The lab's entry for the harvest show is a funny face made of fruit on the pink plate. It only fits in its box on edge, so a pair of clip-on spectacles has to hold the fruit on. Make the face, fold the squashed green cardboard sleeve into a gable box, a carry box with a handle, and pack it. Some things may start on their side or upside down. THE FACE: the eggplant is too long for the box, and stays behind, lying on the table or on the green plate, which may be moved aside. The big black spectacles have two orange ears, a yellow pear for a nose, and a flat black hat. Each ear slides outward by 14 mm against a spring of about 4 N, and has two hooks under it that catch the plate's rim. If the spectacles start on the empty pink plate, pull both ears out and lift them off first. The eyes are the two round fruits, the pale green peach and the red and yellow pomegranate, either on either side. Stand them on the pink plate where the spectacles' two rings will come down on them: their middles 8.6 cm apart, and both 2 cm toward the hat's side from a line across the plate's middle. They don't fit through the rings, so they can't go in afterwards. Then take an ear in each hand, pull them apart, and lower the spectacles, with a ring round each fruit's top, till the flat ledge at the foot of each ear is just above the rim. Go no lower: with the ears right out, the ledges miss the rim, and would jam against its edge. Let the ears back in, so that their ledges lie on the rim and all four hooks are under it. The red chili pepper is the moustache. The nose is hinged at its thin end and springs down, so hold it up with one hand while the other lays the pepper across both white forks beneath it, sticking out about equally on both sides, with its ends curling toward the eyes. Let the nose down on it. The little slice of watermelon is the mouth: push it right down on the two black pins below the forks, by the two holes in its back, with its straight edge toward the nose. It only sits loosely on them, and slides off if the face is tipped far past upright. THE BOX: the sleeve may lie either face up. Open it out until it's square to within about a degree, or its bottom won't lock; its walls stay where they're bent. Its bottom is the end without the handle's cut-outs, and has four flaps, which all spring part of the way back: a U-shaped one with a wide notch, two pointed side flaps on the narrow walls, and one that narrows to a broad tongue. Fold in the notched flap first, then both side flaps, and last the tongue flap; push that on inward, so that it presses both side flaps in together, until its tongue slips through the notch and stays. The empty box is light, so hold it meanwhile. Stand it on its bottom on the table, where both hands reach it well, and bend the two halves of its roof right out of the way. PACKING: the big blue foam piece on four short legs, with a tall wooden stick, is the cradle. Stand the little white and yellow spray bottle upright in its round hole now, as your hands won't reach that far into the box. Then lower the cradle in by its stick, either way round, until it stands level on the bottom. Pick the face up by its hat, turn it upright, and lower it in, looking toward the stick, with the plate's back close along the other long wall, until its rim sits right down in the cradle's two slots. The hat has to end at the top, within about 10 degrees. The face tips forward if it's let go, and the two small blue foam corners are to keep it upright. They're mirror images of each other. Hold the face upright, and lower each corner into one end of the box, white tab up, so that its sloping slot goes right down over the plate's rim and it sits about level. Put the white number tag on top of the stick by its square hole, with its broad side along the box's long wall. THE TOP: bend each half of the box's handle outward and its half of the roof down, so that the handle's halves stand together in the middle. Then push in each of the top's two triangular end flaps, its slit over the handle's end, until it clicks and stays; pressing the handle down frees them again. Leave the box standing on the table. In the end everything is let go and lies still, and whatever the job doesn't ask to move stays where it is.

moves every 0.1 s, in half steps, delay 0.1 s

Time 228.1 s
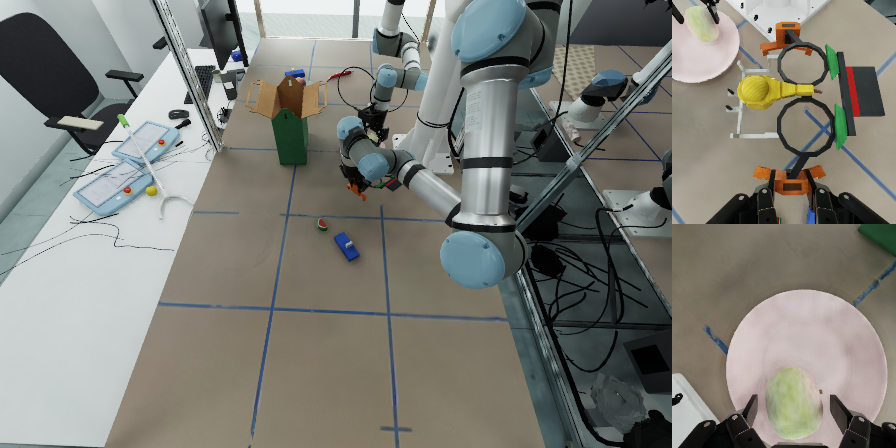C556 R548739530487599488432500573088 L526712433515598514568501427039

hold
hold
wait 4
R500456502
R500410502
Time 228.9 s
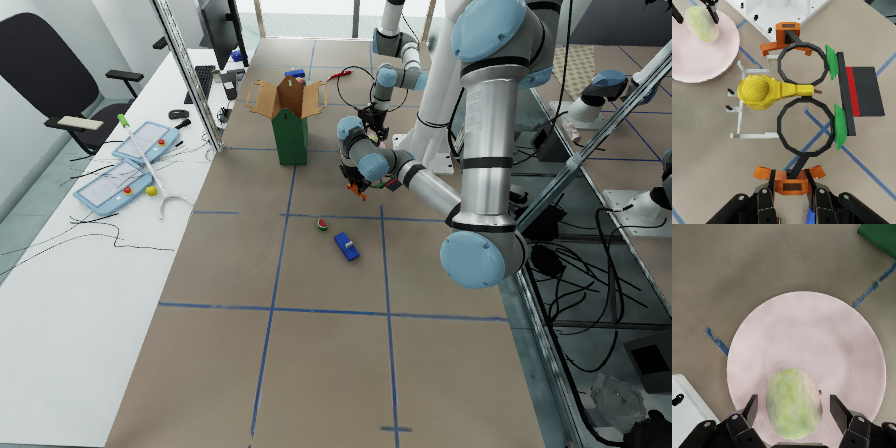C556 R547738530487598488432500573088 L526712433515598514568501427039

R485376522500504500500
R470358543500510500500
R449358572500516500500
R436364592500520500500
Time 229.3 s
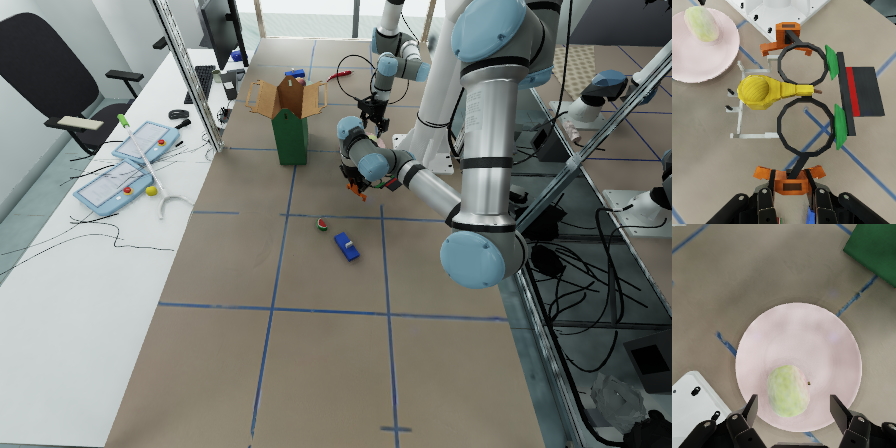C556 R546726532487598488433500574088 L526712433515598514568501427039

R426370609500524500500
R441404587500518500500
R438406591500520500500
R436404594500520500500
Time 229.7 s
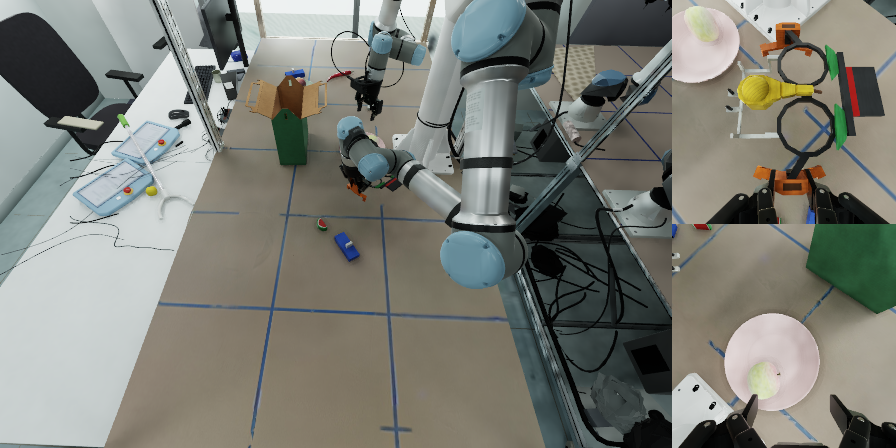C556 R538710543486598489439500579088 L526712433515598514568501427039

R428396605500524500500
R423388614502526500500
R419382618502526500500
R438410591502520500500
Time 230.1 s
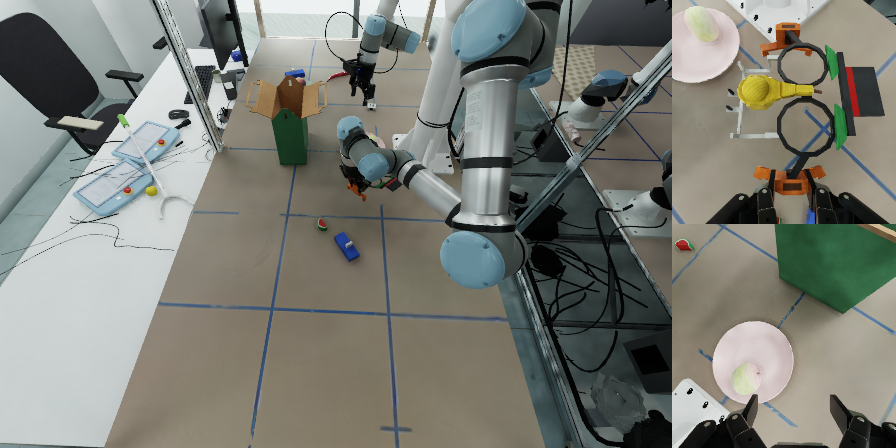C556 R529698555485598490447500585088 L526712433515598514568501427039

R458438564500514500500
R477466537500508498500
R489484520
R495492511
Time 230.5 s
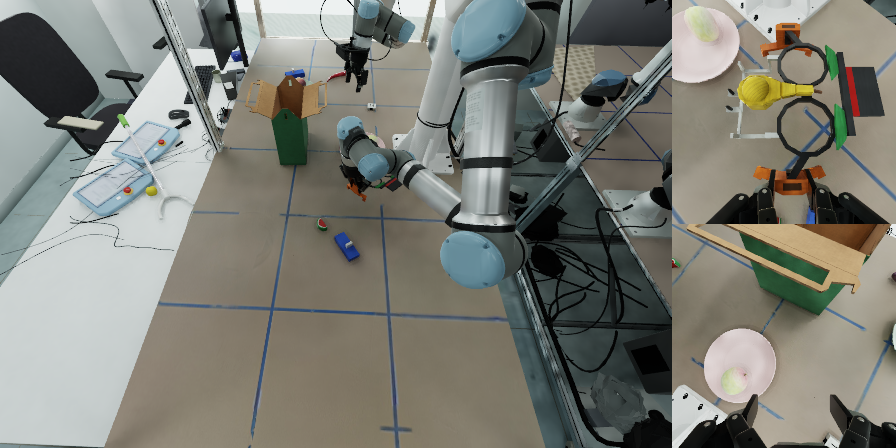C556 R523689564485598492452500588088 L526712433515598514568501427039

R499498504
R501500504
R500500502
hold
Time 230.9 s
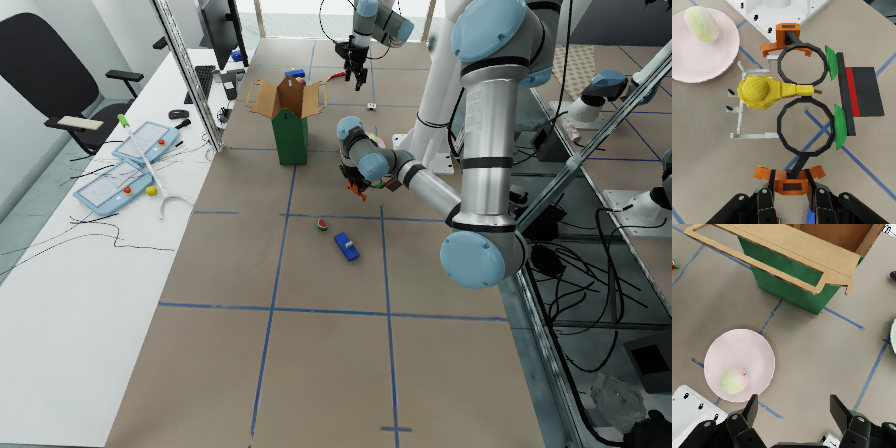C556 R523689564485599492453500588088 L526712433515598514568501427039

R487506508
R449524529504504501500
R394552563506508501500
R330580614508514501500
R272600677508520501500
R308582658506516499500
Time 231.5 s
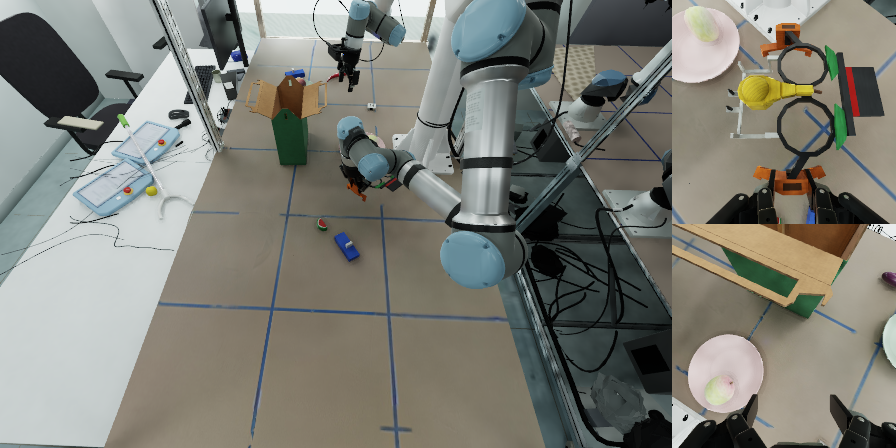C556 R512694571485599494455498590088 L526712433515598514568501427039

R283586713504520499500
R342562669502514500500
R320564731500518500500
R366548684500514500500
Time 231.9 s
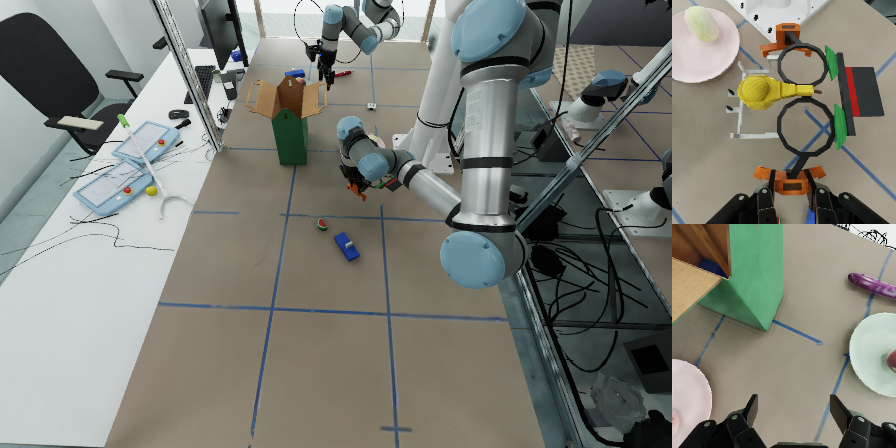C556 R487704592484599497462497593088 L526712433515598514568501427039

R348550747498518500500
R387536695498514500500
R381534749496518501500
R415524691498514500500
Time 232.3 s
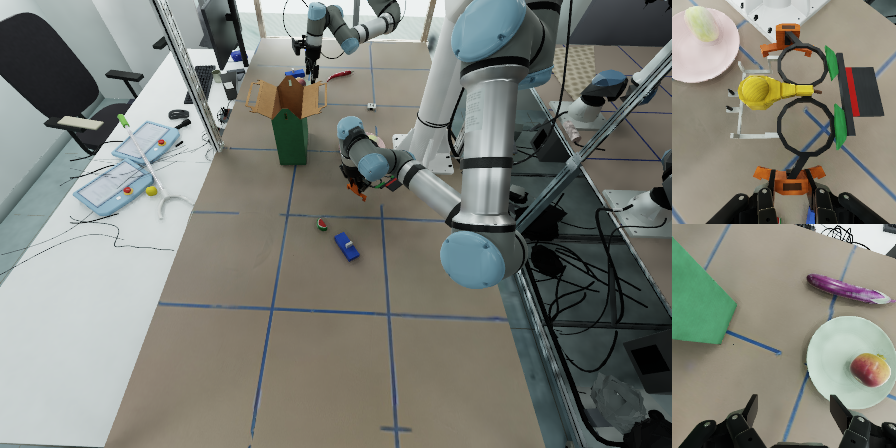C556 R470709617484599498468497595088 L526712433515598514568501427039

R416522728496516501500
R430520728494516501500
R445516703494514501500
R464510650496510501500
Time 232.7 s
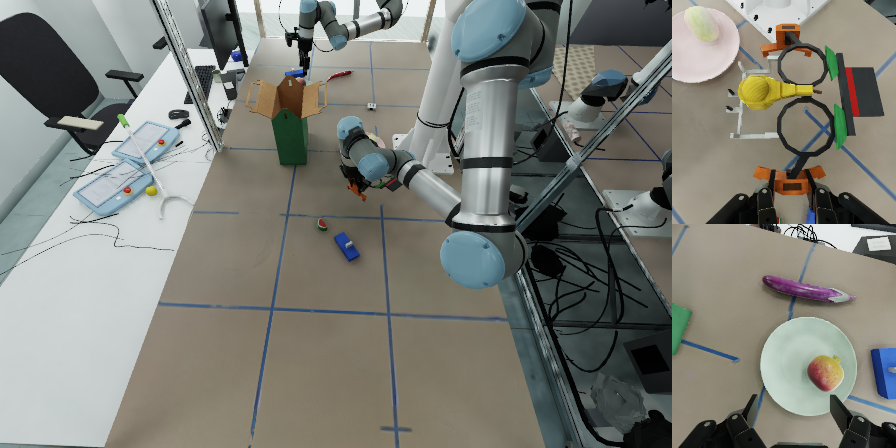C556 R459712643483599497474499597088 L526712433515598514568501427039

R481506595498506500500
R491504552
R496504527
R498502512
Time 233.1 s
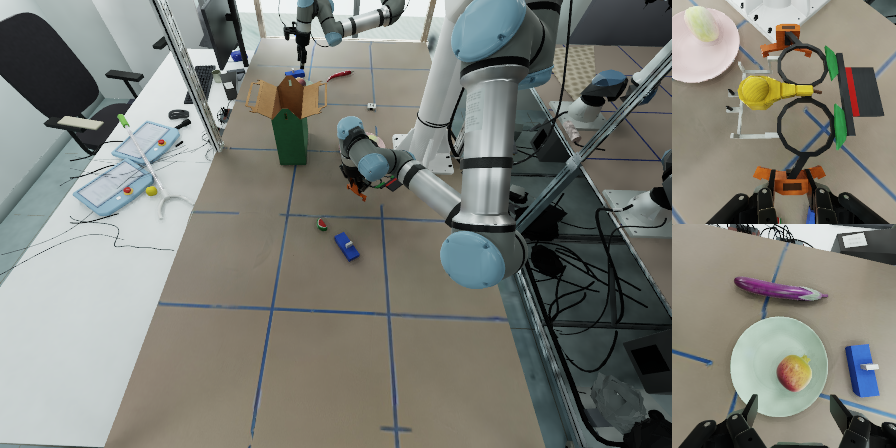C556 R456713657483598496477500597088 L526712433515598514568501427039

R499502506
hold
hold
hold
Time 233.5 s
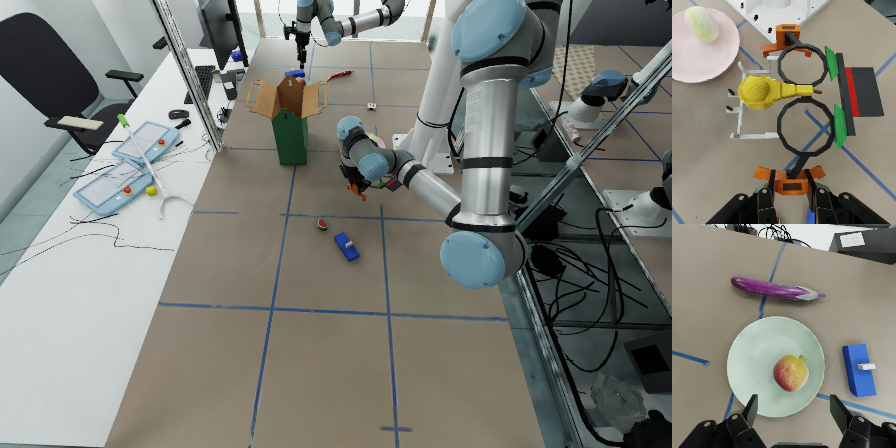C556 R456713659483598496478500597088 L526712433515598514568501427039

hold
R500512498
R498524498
R496536499
R496544499
R494548497
R494550497
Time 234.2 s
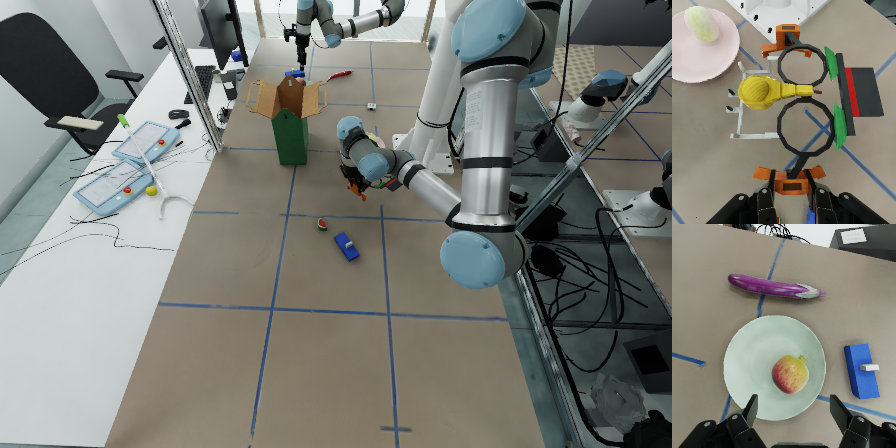C556 R455717659483599496478500598088 L526712433515598514568501427039

R494550497
R494542497
R494542497
R494544497
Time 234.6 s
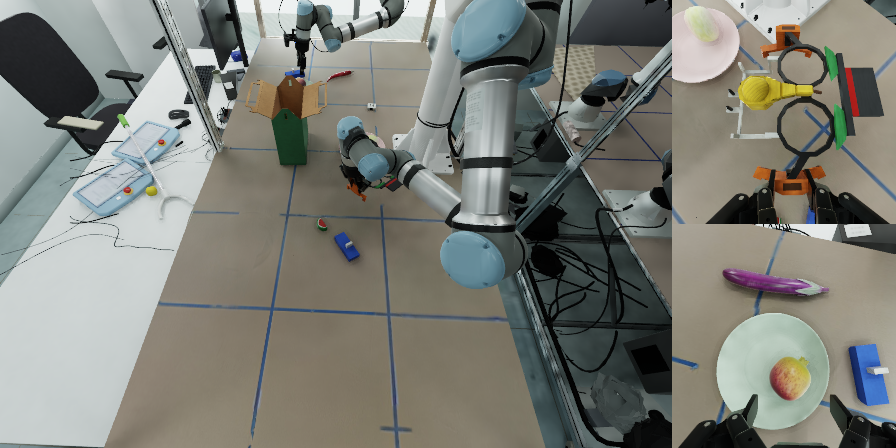C556 R455722659483599496478500598088 L526712433515598514568501427039

R493546495
R493548495
R491550495
R491550495
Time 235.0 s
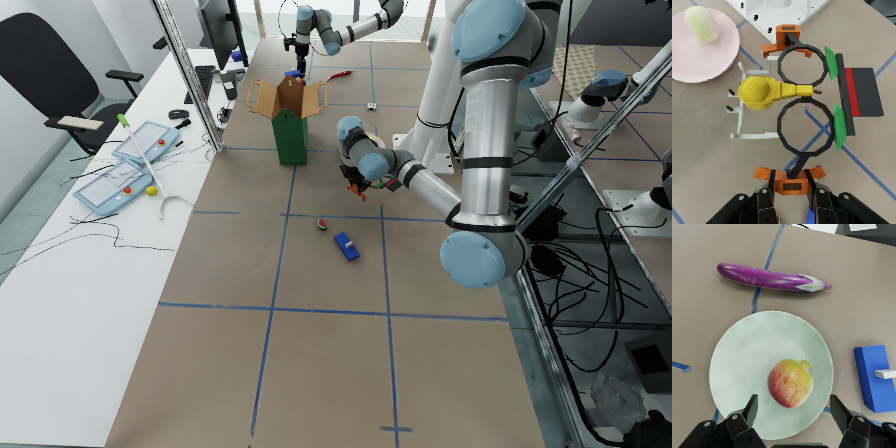C556 R454728659483599497478500598088 L526712433515598514568501427039

R491550495
R493542495
R493542495
R493542495
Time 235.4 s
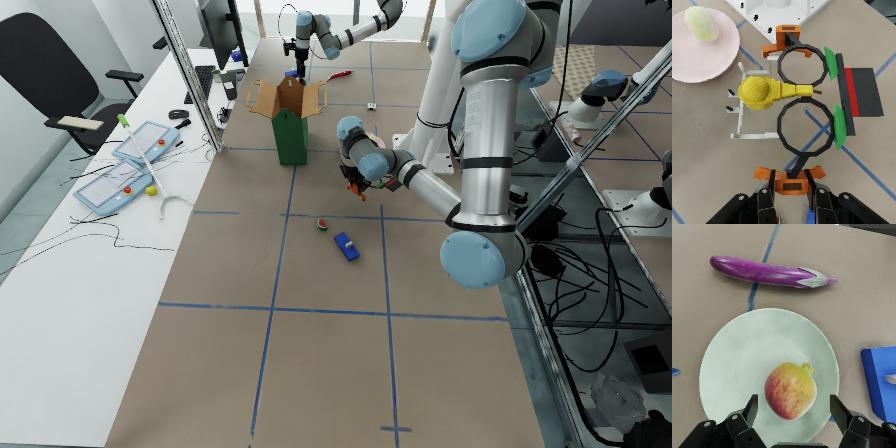C556 R453734659483599497478500598088 L526712433515598514568501427039

R493546495
R495536495
R495530495
R497522494
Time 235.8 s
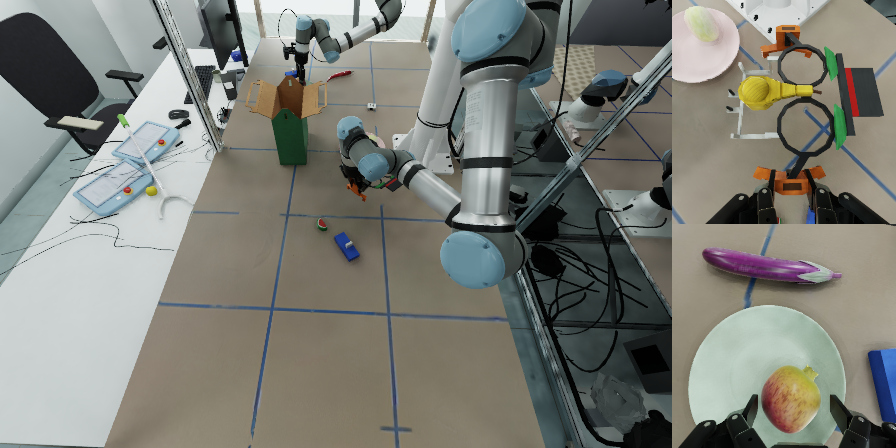C556 R452738659483599497478500598088 L526712433515598514568501427039

R497514494500500500460
R499510496500500500460
R499506496500500500460
R499504496
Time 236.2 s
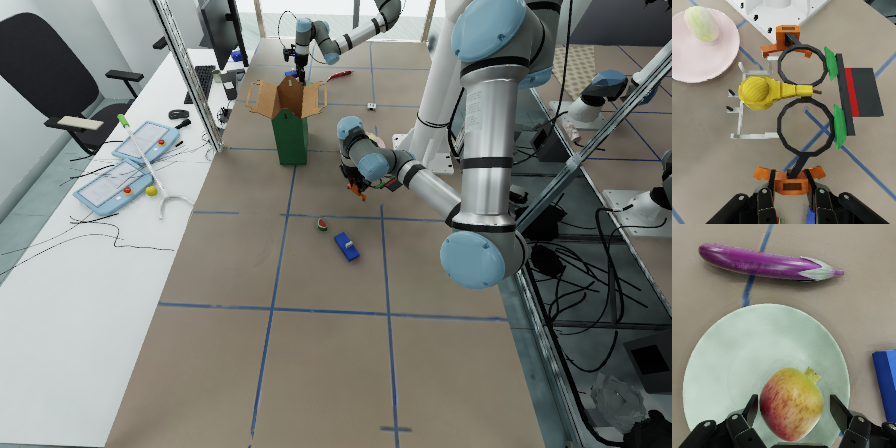C556 R452740659483599496478500598084 L526712433515598514568501427039

R499502496500500500460
R499502496500500500460
R499502496500500500460
R501502496500500500460
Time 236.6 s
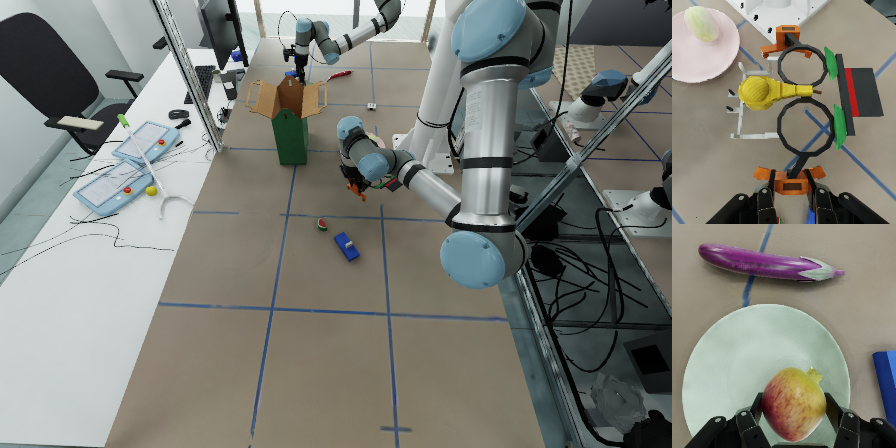C556 R451740659483598496478500598077 L526712433515598514568501427039

R501502496
R501502496
R501502496
R501502496
R501458496
R501412496
R502368498
R500338500
R500368500
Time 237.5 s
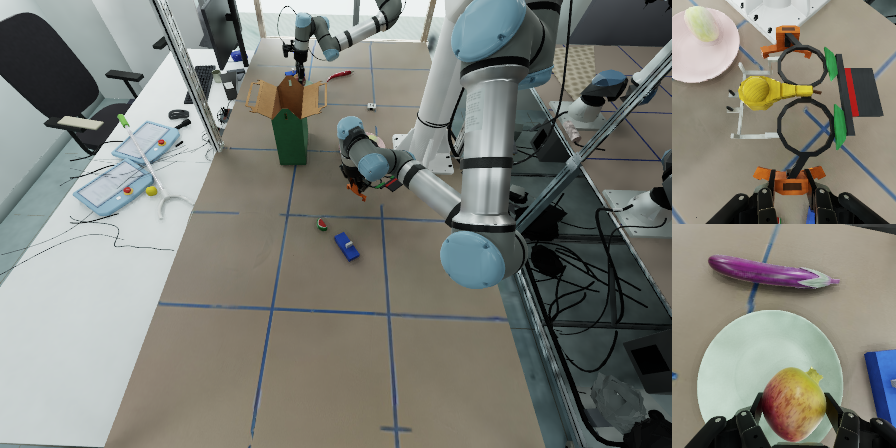C556 R451730658483599497478500598077 L526712433515598514568501427039

R500406500
R502446500
R500472500
R500488500
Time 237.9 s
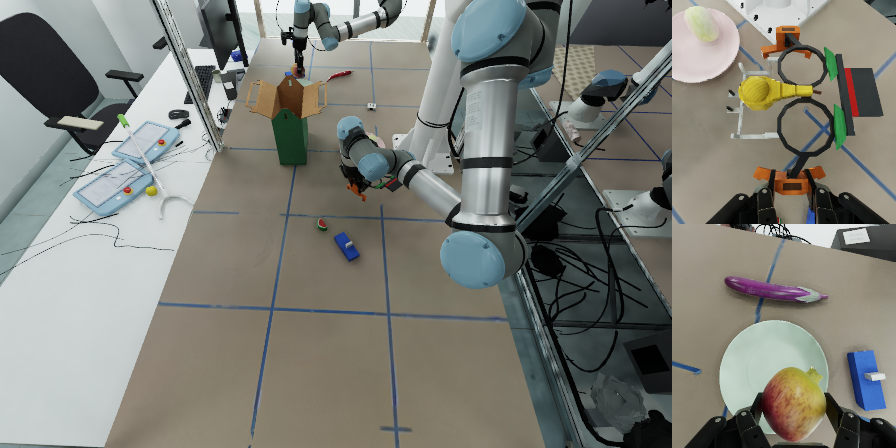C556 R451719658483599497478500598077 L526712433515598514568501427039

hold
R500506500
R500508500
R500508500
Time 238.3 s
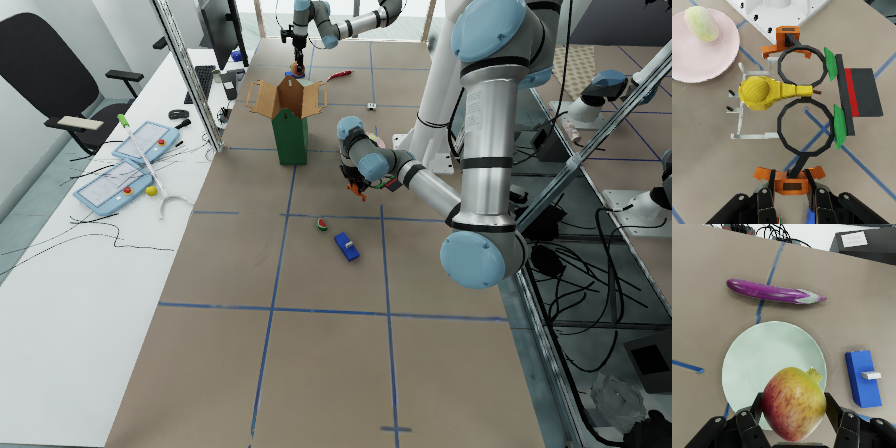C556 R451717658483599496478500598077 L526712433515598514568501427039

R500508500
R500508500
R500508500
R502508500
R502506498
R502504498
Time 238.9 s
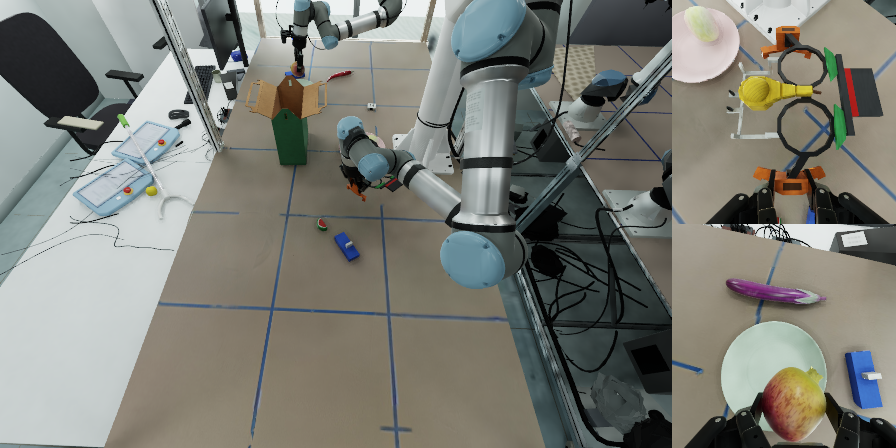C556 R451717658483598496478500598077 L526712433515598514568501427039

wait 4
R509498493
R518498483500498500490
R525498476500496500490
R530498470
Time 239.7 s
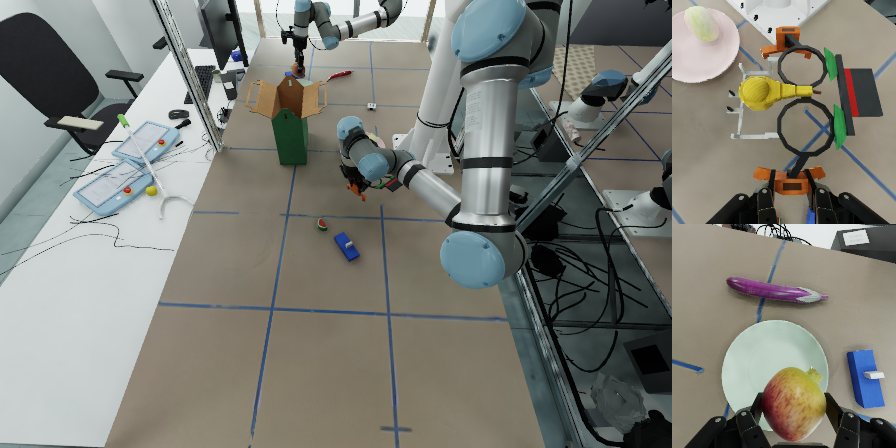C556 R452718657483599496478500597077 L526712433515598514568501427039

R534498467500494500490
R536498467
R536498467
R532496469
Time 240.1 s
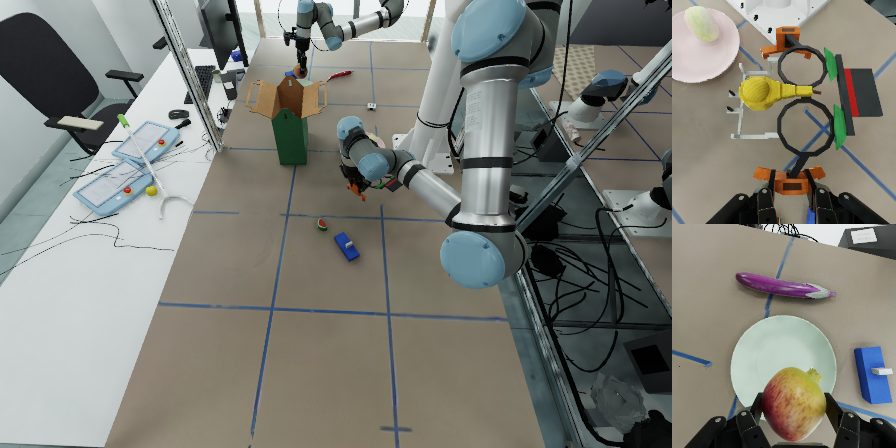C556 R456718654483599496476500597077 L526712433515598514568501427039

R532496469500496500490
R532496467
R534498467500496500490
R536498465500496500490
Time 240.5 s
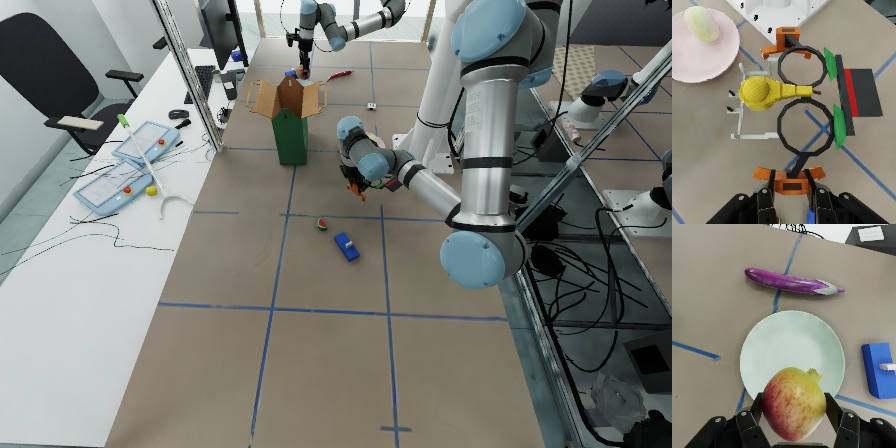C556 R461718649483599496474500597077 L526712433515598514568501427039

R536498465500494500490
R536498465
R536496465
R534496469
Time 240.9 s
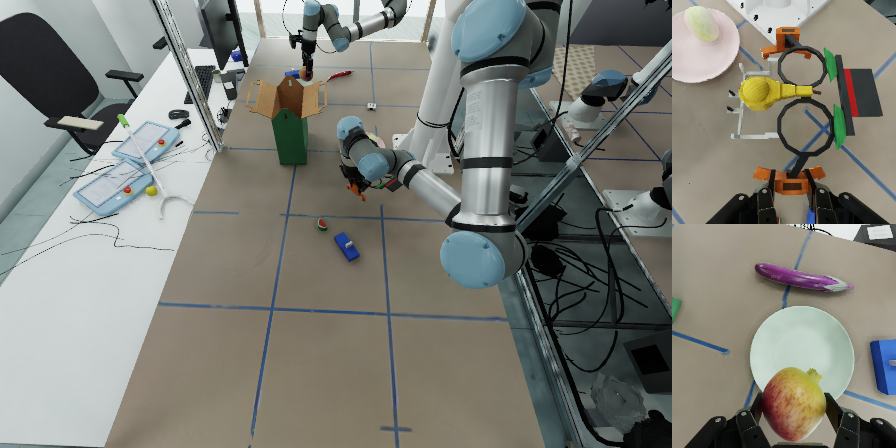C556 R464717646483599496472500596077 L526712433515598514568501427039

R534496469500496500490
R534496469
R534498467500496500490
R536498467500496500490
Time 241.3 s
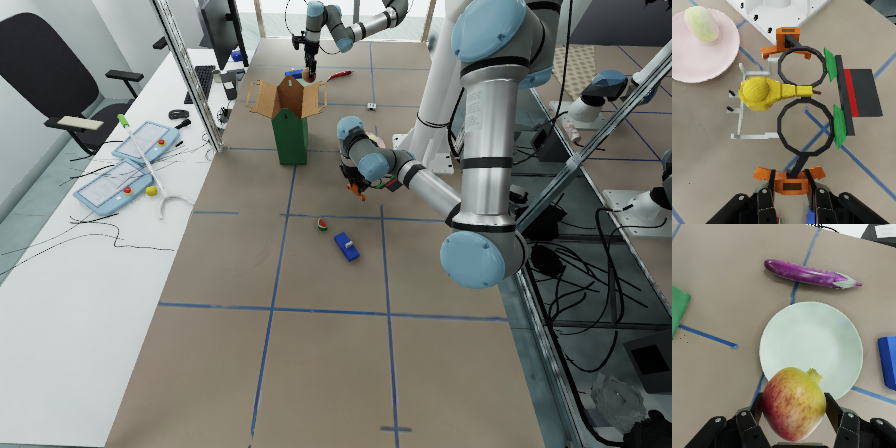C556 R469717642484599495471500596077 L526712433515598514568501427039

R536498467500494500490
R536498465
R536496465
R532496467
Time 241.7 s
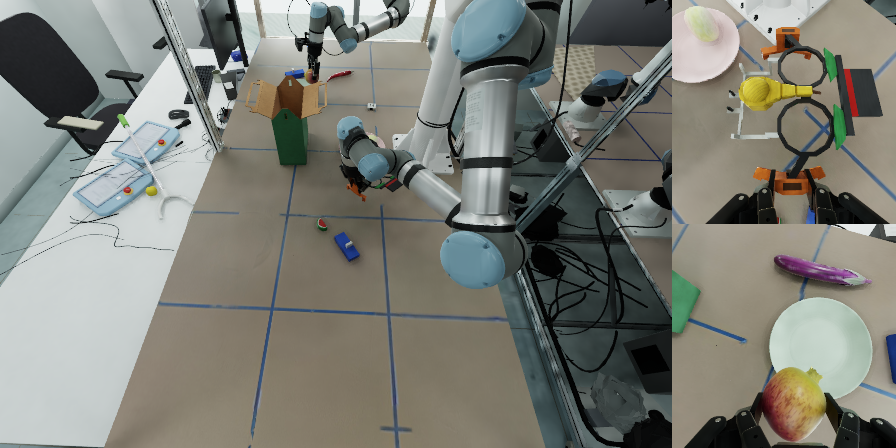C556 R473717638484599495469500595077 L526712433515598514568501427039

R532496469500496500490
R532496469
R534498467500496500490
R536498467500496500490
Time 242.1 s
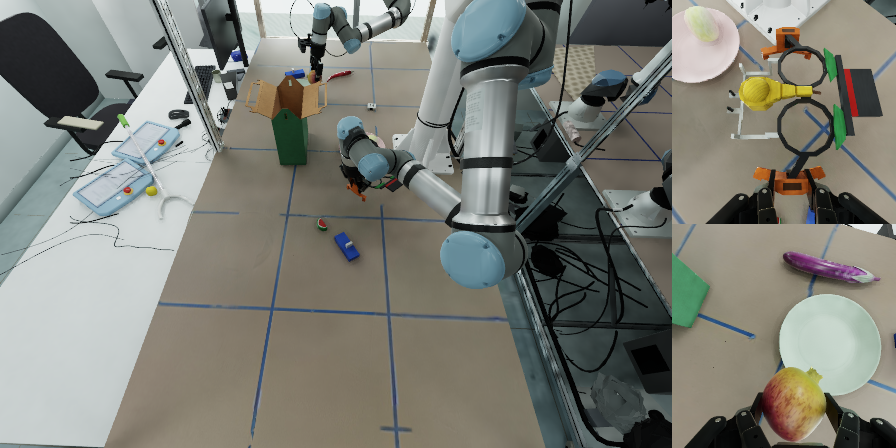C556 R477717634484599495468500595077 L526712433515598514568501427039

R536498465500494500490
R536498465
R536496465
R532496469
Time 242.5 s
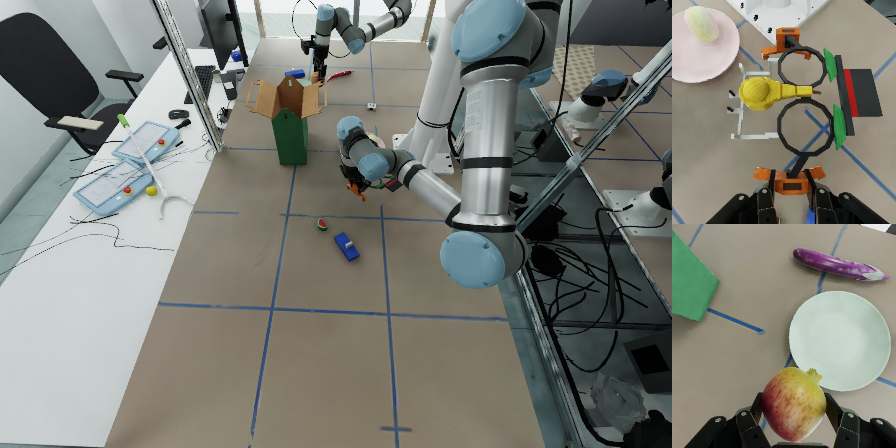C556 R481717630484599495466500594077 L526712433515598514568501427039

R534496469500496500490
R534496469
R534498467500494500490
R536498467
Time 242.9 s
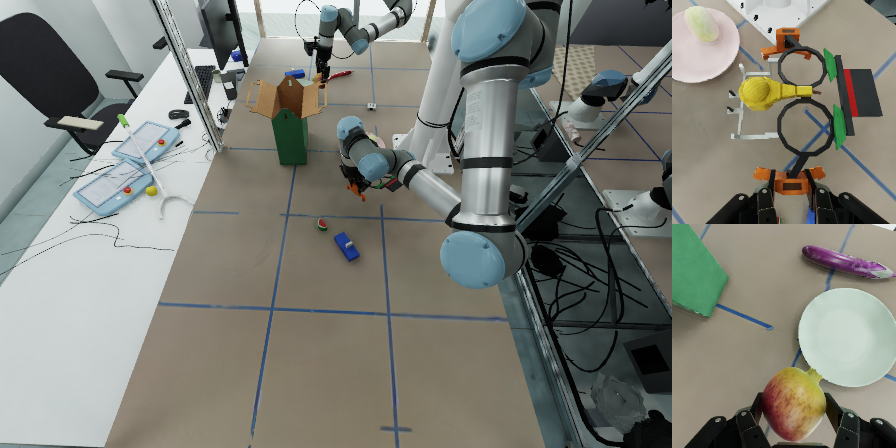C556 R485716626484599494465500593077 L526712433515598514568501427039

R536498465
R536496465500496500490
R536496465
R532496469500496500490
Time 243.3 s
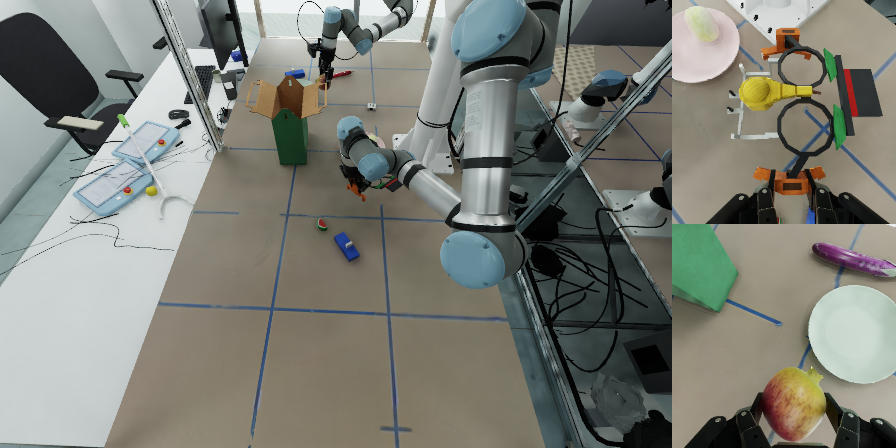C556 R490716622484599494463500593077 L526712433515598514568501427039

R532496469
R532498469500496500490
R534498467500496500490
R536498465500494500490
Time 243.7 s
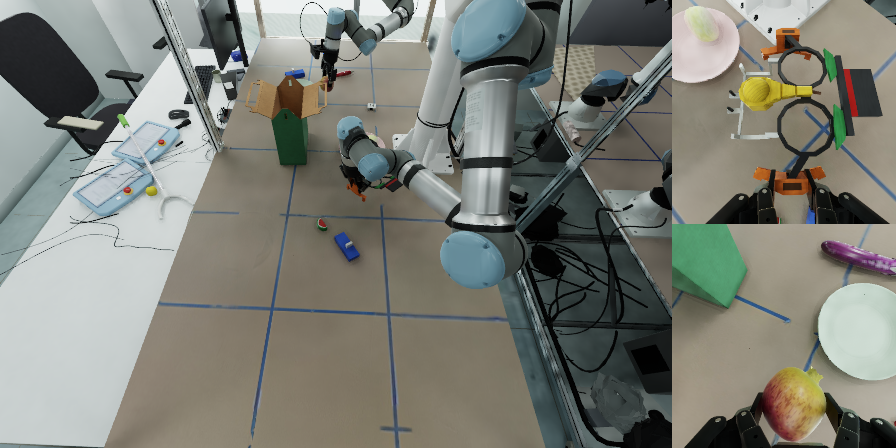C556 R493716618484599494461500592077 L526712433515598514568501427039

R536498465
R536496465
R536496465500496500490
R532496467
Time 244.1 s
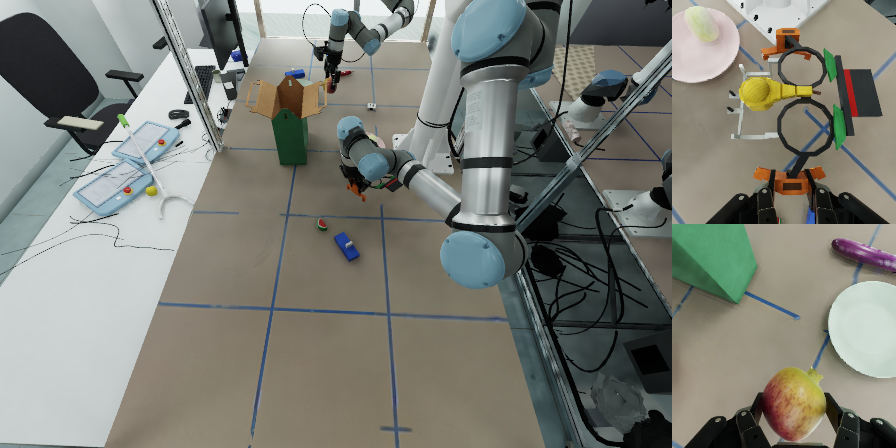C556 R498716614484599494459500591077 L526712433515598514568501427039

R532498467500496500490
R530498466
R529500464500496500490
R529500462498494500490
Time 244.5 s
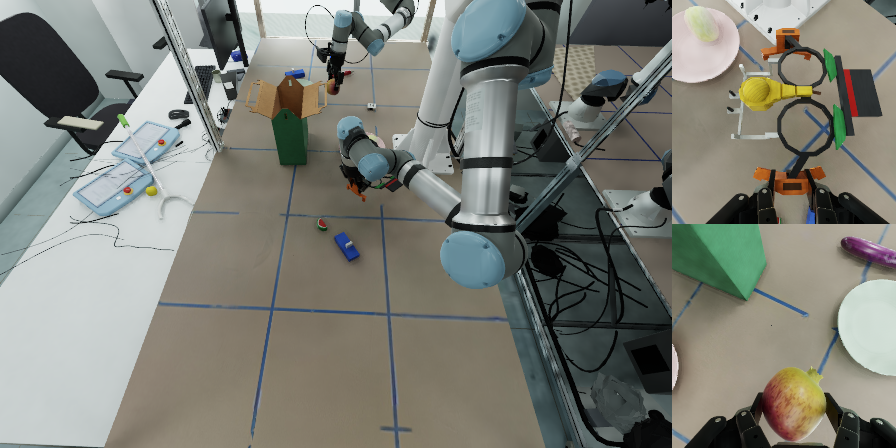C556 R502716610485599493458500591077 L526712433515598514568501427039

R531500459
R531498459
R531498459500494500490
R527498464
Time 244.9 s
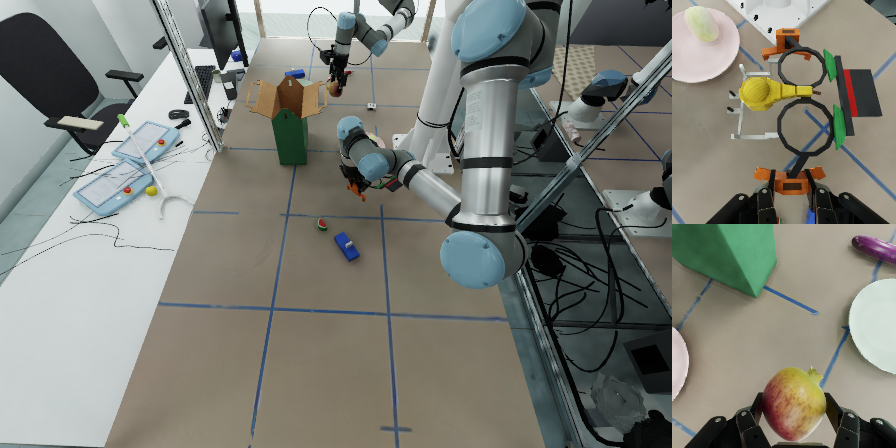C556 R505716606485599493456500590077 L526712433515598514568501427039

R525500462
R525500460
R523502459500496500490
R524502456
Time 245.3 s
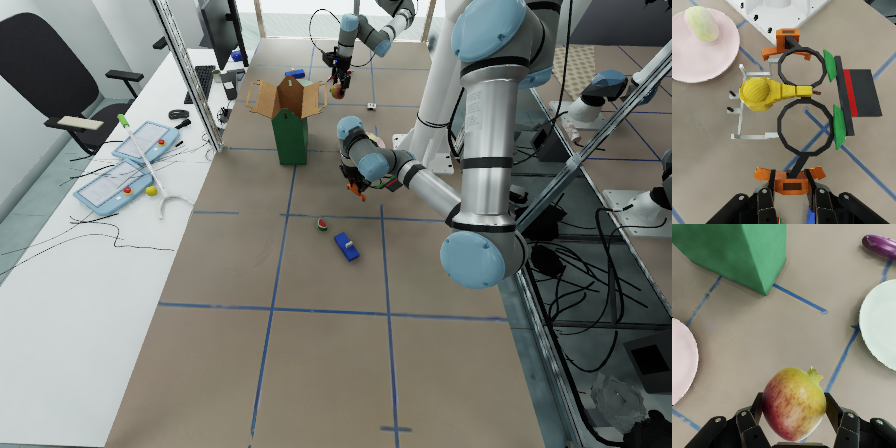C556 R508716601485599493455500589077 L526712433515598514568501427039

R524502454500494500490
R524502454
R524502454
R521502459498496500490
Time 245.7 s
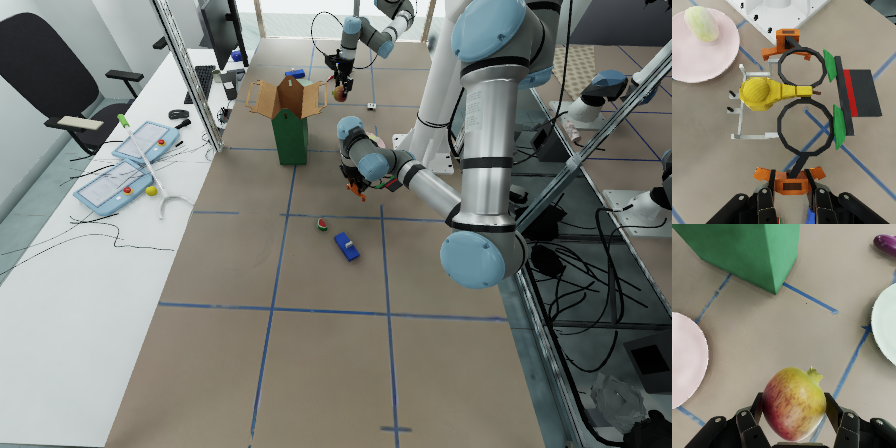C556 R511717596485599493453500588077 L526712433515598514568501427039

R519502459
R516504457498496500490
R516504455500494500490
R516504453
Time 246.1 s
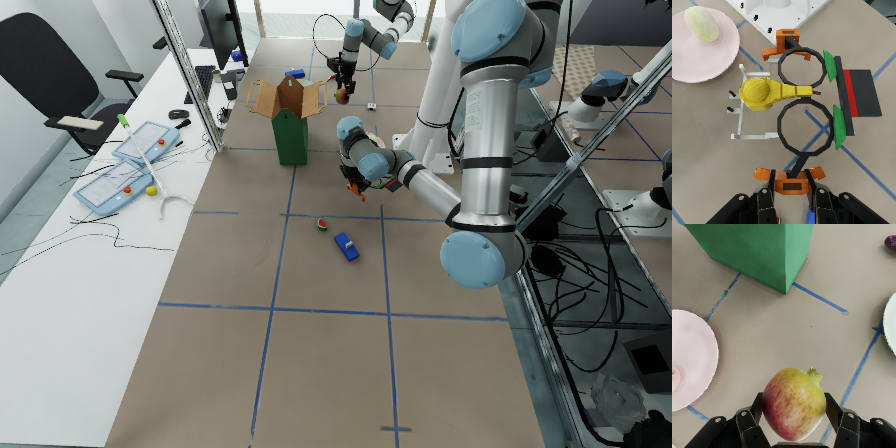C556 R514717591485599492452500588077 L526712433515598514568501427039

R516506453
R516508453500496500490
R516508453500496500490
R514506458
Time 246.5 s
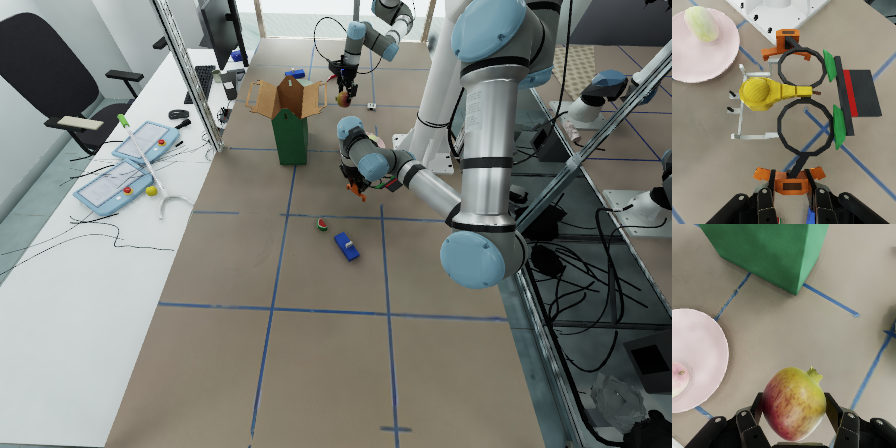C556 R516718586486599492450500587077 L526712433515598514568501427039

R514506458500496500490
R512508456
R512508454500496500490
R510510454500494500490
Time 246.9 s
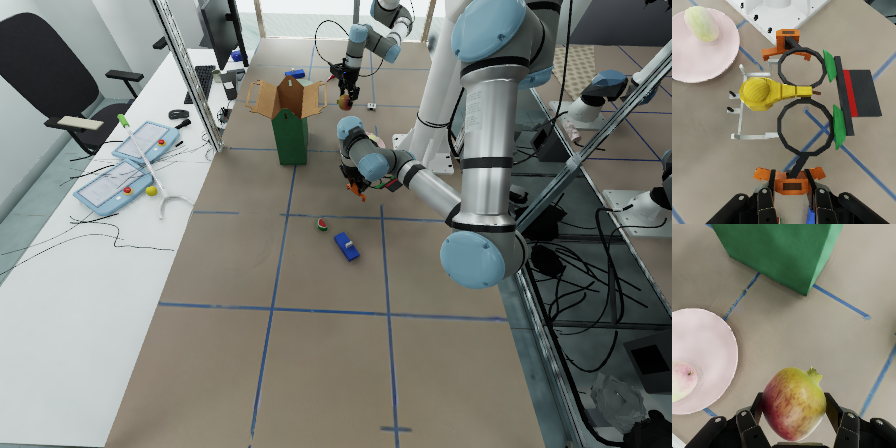C556 R518719580486599491449500586077 L526712433515598514568501427039

R510510452
R510510452
R510508452500494500490
R510508456
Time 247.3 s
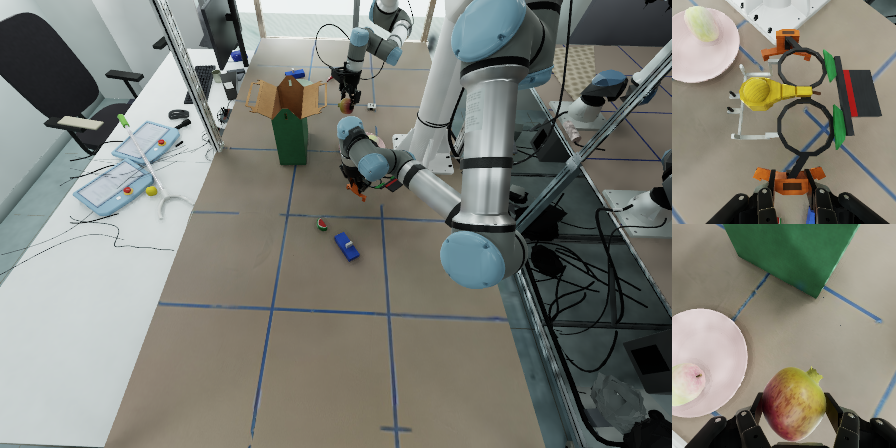C556 R519720575486599491447500585077 L526712433515598514568501427039

R510508456
R510508456
R510508454500496500490
R510510452
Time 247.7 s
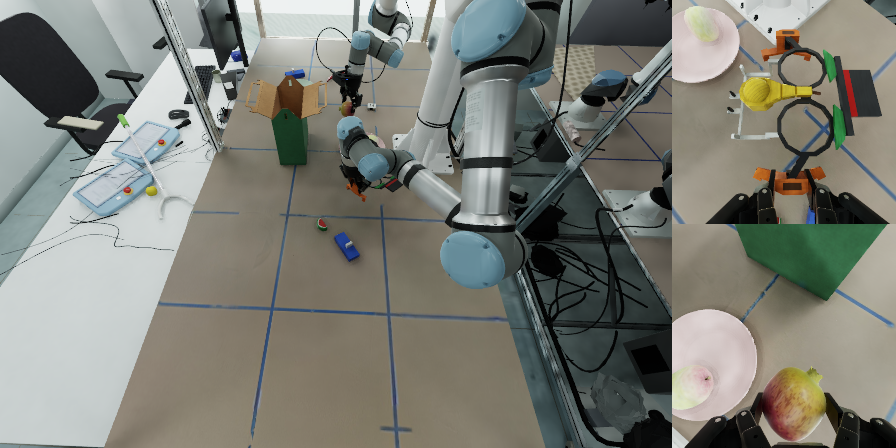C556 R520721570486599491445500584077 L526712433515598514568501427039

R510510452500496500490
R510510452500494500490
R510510452
R508508456
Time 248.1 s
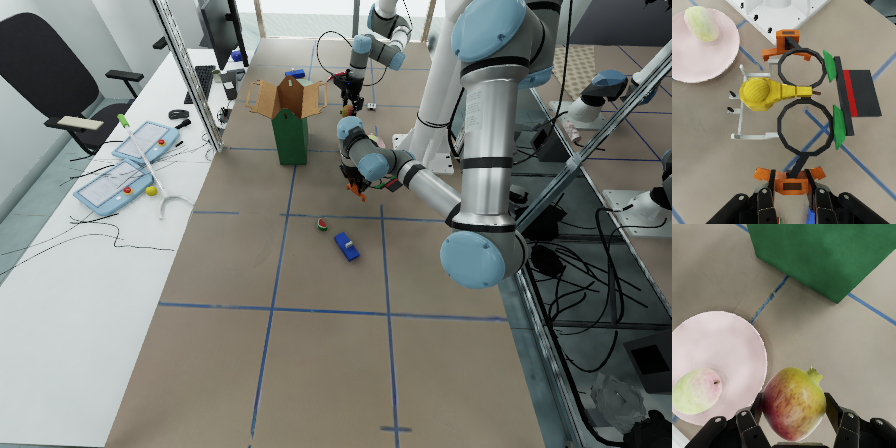C556 R521722564486599490444500583077 L526712433515598514568501427039

R508508456
R508508456500496500490
R510508454
R510508452500496500490
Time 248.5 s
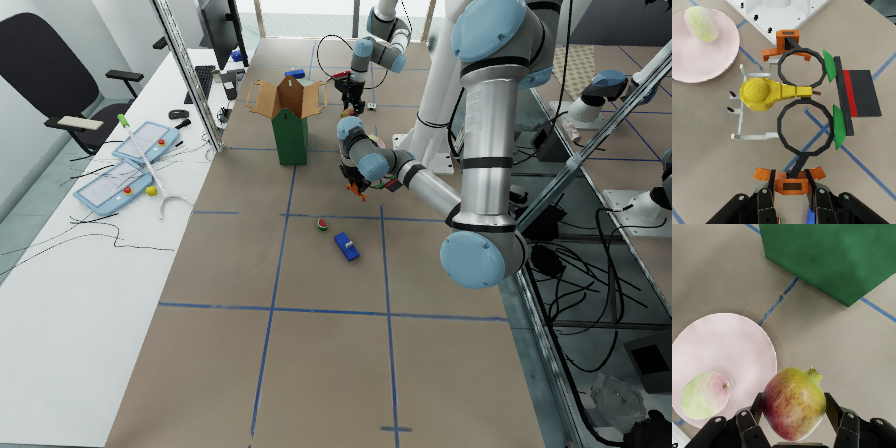C556 R523723558486599490443500582077 L526712433515598514568501427039

R510510452500494500490
R510510452
R510510452
R508508456500496502490
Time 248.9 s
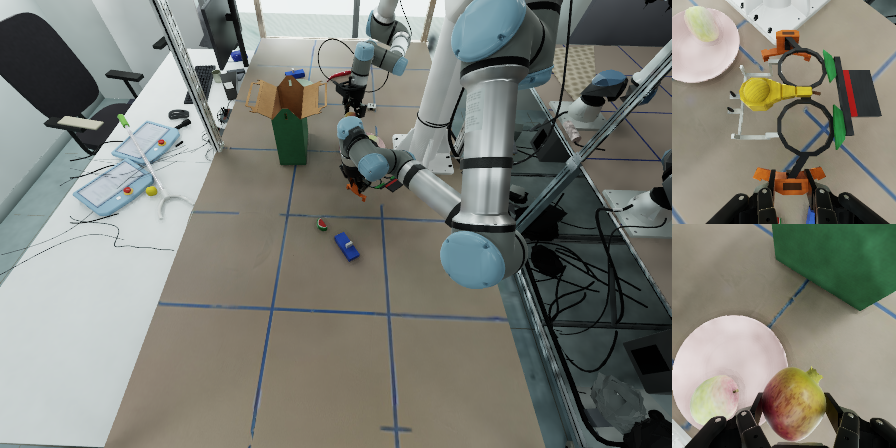C556 R524724553487599490441500581077 L526712433515598514568501427039

R508508456
R508508455500496502490
R510508454
R510508452500494500490
